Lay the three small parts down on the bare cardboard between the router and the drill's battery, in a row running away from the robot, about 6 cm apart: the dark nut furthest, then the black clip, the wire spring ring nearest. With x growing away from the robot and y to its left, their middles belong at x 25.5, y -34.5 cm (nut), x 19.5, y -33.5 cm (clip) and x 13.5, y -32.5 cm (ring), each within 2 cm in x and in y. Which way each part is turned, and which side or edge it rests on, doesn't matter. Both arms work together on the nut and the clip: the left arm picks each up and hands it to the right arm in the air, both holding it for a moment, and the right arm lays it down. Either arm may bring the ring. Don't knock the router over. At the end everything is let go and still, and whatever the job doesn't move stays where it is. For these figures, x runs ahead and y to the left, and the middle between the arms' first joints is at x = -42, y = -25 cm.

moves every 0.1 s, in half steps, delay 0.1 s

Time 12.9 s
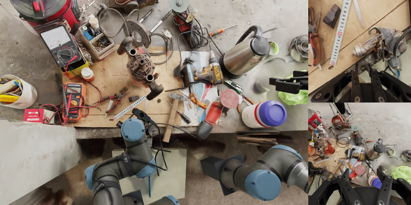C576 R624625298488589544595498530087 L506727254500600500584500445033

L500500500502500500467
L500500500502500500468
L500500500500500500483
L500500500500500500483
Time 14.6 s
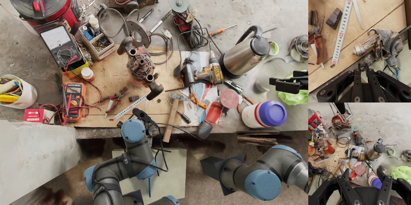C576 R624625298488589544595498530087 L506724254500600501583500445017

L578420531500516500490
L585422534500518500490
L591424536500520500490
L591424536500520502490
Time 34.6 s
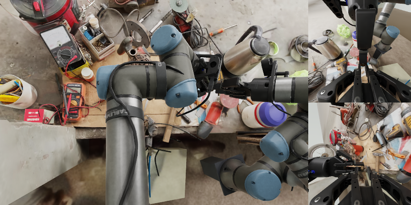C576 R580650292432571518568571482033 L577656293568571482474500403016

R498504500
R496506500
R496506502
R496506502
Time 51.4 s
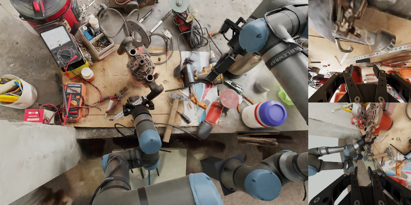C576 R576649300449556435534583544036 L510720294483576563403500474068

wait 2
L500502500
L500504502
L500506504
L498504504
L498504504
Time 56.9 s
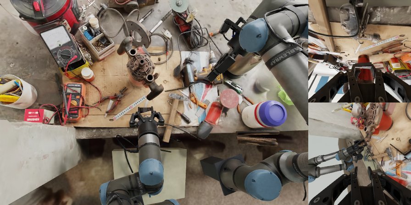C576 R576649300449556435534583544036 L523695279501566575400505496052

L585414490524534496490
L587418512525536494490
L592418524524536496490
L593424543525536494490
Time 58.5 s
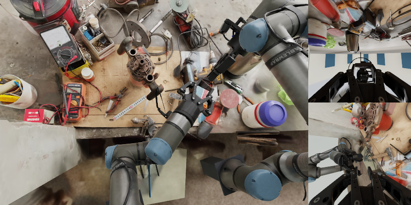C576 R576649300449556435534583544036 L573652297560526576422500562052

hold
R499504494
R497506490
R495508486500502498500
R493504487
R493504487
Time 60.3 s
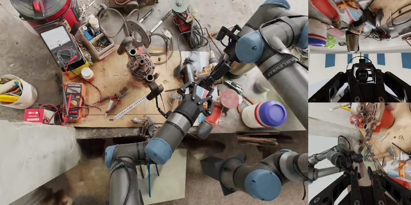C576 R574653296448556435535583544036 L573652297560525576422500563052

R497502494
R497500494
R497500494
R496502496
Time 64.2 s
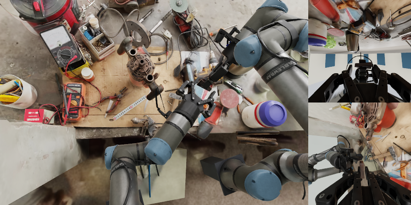C576 R573654294448556436535583544018 L573651296560525576422500563072

L451454461489500509500
L429438459480500516500
L423438465476500520500
L444452477483500514500
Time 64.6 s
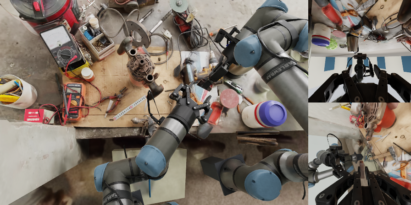C576 R573654294448556436535583544018 L563643290558536573422500562072

L444452475482500516500
L436448472478500518500
L411424464472500526500
L411428464470500525500
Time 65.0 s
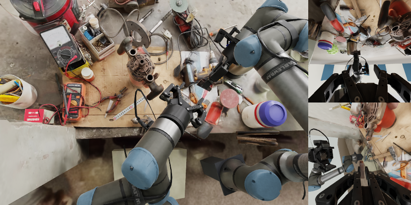C576 R573654294448556436535583544018 L551634285554552567422500563072

L411430464470500525500
L413430464470500523500
L424440469476500520500
L440454476480500516500
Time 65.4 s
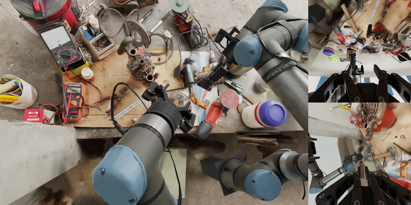C576 R573654294448556436535583544018 L536621278544571555422500563072

L467478487489500509500
L486490495496500504500
hold
hold
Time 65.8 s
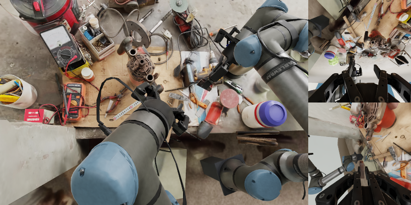C576 R573654294448556436535583544018 L530616276540576550422500563072

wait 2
R500504502
R500516504501500494490
R497534506501500486490
R495554510504500478490
R493570513507500472490
R492584519509502467490
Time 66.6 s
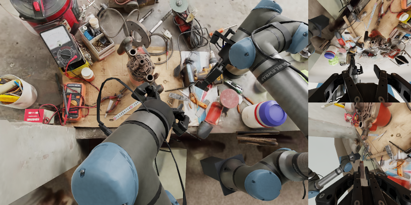C576 R572660295454562437543578545018 L530616276540576551422500563072

R490596525511504463490
R487604531514506459490
R484610539518510457490
R482612545522514456490
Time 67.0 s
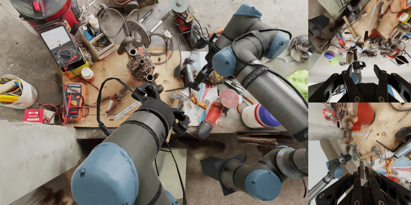C576 R570677300468576443560563549018 L530616276540576551422500563072

R479614550526520458490
R475610554530524459490
R471606558533528463490
R467598559537532465490
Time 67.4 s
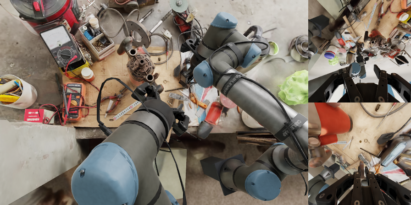C576 R566696309484590460580536549018 L530616276540576551422500563072

R464590561539534471490
R462580561538536475490
R461570559538536481490
R459558553537538487490
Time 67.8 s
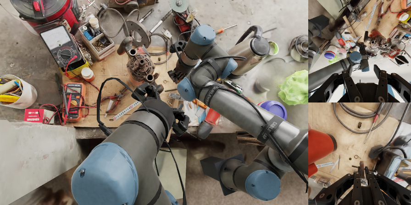C576 R559712320495599486593510535018 L530616276540576551422500563072

R461548549537536491490
R464538543535534495490
R467530537530532499490
R471524530526528502490
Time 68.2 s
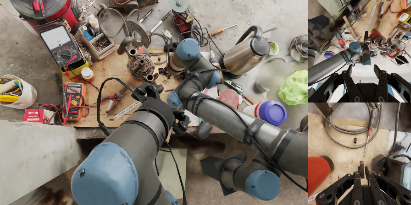C576 R552720329499600509599499515018 L530616276540576551422500563072

R478518524520522502490
R484512517516516501490
R489508509510510501490
R496504504504506500490
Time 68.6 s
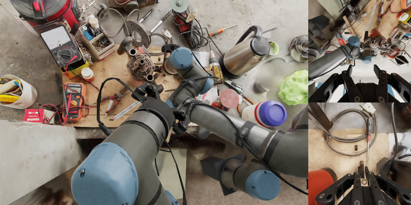C576 R548722333500598521600500501018 L530616276540576551422500563072

R500504502
hold
hold
hold
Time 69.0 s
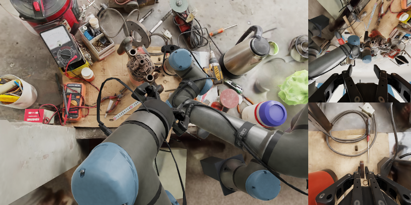C576 R548723333500598522600500499018 L530616276540576551422500563072

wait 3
R500502500
R500504502
R500506502
R500506502502498500490
hold
hold
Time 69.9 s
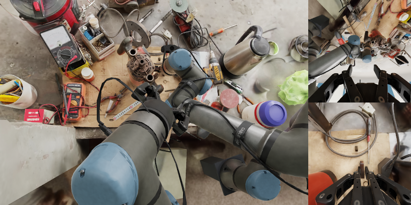C576 R548724333500597523600500500018 L530616276540576551422500563072

R500504498
R500506498
R500506498
R500504498
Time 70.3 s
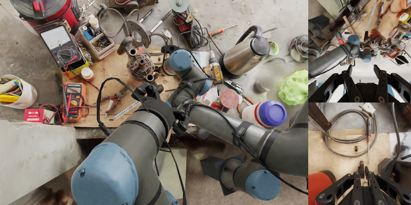C576 R548724333500597523600500500018 L530616276540576551422500563072

R500504498
R500504500
R498504500
R500504500
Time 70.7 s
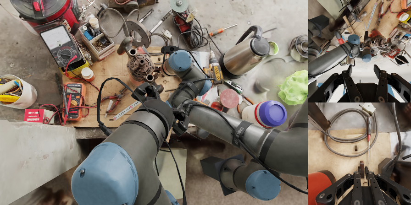C576 R548725333500597523600500500018 L530616276540576551422500563072

R498504500
hold
R500504500
R500504500
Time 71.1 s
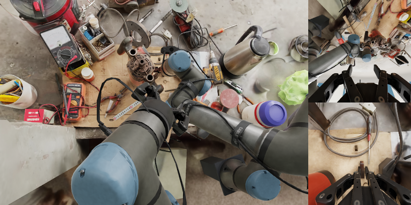C576 R548726333500597523600500500018 L530616276540576551422500563072

R500504500
R500504500
R500504500
R500500500
hold
R500498500
hold
R500498500500500500514
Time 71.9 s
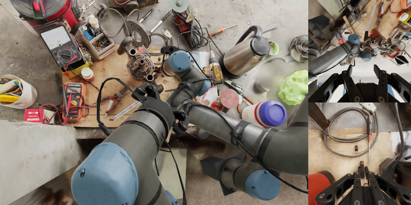C576 R548726333500597523600500500018 L530616276540576551422500563072

R500498500500500500511
R500498500500500500511
R500498500500500500505
R500486498
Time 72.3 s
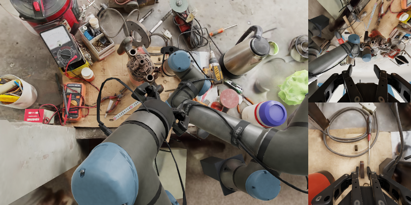C576 R548726333500597523600500500029 L530616276540576551422500563072

R502476498
R512450495
R521434494
R537414489
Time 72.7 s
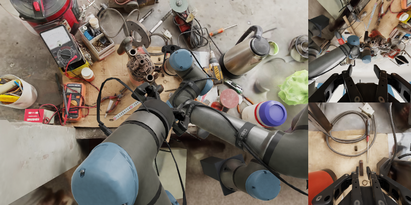C576 R549720333500597523600500500029 L530616276540576551422500563072

R550410484
R556408477
R557408471
R547424472
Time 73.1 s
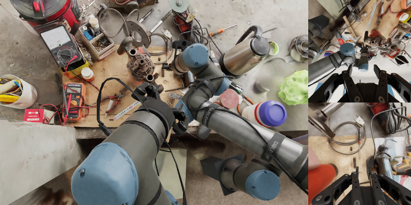C576 R557704330500597523600500500029 L530616276540576551422500563072

R538438477
R521470490
R510488495
hold
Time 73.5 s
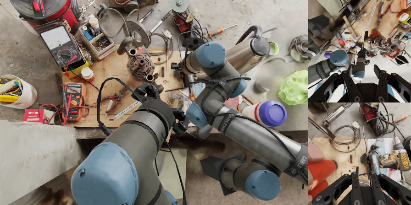C576 R563694326500597523600500500029 L530616276540576551422500563072

hold
hold
hold
hold
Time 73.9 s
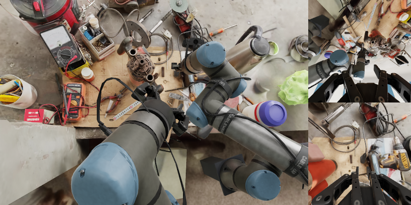C576 R563694326500597523600500500029 L530616276540576551422500563072

hold
hold
hold
hold
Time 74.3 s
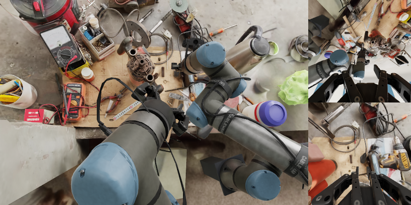C576 R563695326500597523600500500029 L530616276540576551422500563072

hold
hold
hold
hold
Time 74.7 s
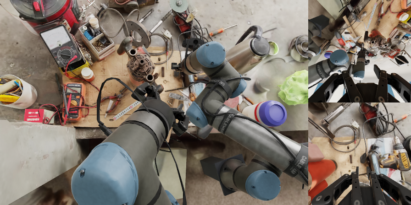C576 R563695326500597523600500500029 L530616276540576551422500563072

done
